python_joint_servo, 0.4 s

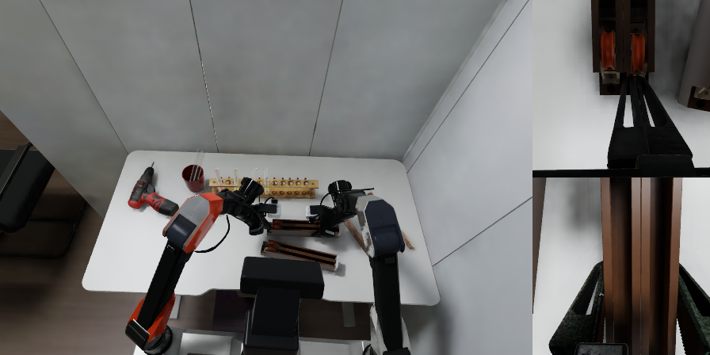R joints 11 132 -86 32 31 -77, 384 -142 29, -2 50 -86, 100 4 0, 42. L joints -31 133 -86 18 -28 52, 368 18 46, 4 -59 -81, -100 -5 -1, 0. Camera -92 4 1042, 56 3 -83, 8 -100 1
right.servo_j([0.186, 2.307, -1.503, 0.555, 0.545, -1.341])
right.gripper.move(0.042)
left.servo_j([-0.548, 2.313, -1.503, 0.313, -0.481, 0.906])
left.gripper.move(0.000)

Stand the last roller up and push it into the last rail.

right.servo_j([0.195, 2.307, -1.507, 0.554, 0.567, -1.343])
right.gripper.move(0.000)
left.servo_j([-0.574, 2.325, -1.512, 0.289, -0.490, 0.895])
